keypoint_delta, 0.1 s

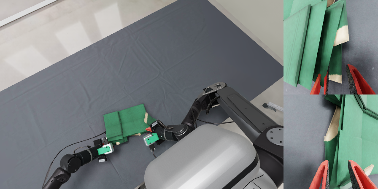R 37 855 97, -61 78 14, -36 -43 83, 24. L -165 901 31, 56 76 33, 31 18 -93, 22. Camera 926, 0 94 33, 100 0 0

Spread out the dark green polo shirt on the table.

R500500500498498504502501497 L504503500503501497500499505
